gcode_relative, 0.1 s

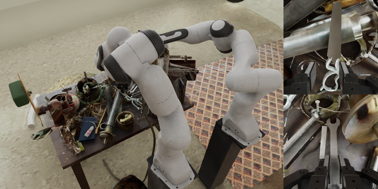R 574 87 22, -40 60 -70, 84 55 -1, 10. L 464 224 119, -14 3 -99, 53 -84 -10, 31. Camera -470 640 1150, 59 -34 -73, -50 -86 -1

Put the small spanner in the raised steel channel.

T1 G91 G1 X0.3 Y-3.5 Z5.6 A-0.1 B0.1 C0.2 S0.0
T2 G91 G1 X0.1 Y0.3 Z0.3
